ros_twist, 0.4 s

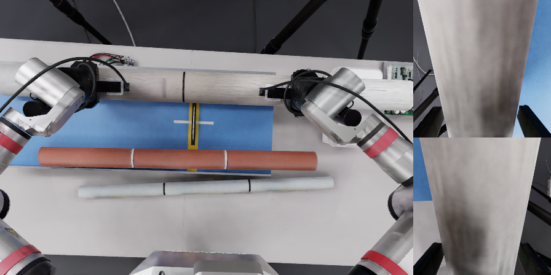R 437 -248 203, 19 1 -98, 98 1 19, 86. L 430 327 204, 19 0 -98, -98 -1 -19, 86. Camera 309 23 1095, -1 -2 -100, 5 -100 2

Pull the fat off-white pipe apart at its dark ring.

right_twist: {linear: {x: -0.001, y: -0.001, z: -0.004}, angular: {x: 0.00, y: 0.00, z: 0.00}}
right_gripper: {position: 0.086}
left_twist: {linear: {x: -0.001, y: 0.000, z: -0.007}, angular: {x: 0.00, y: 0.00, z: 0.00}}
left_gripper: {position: 0.086}
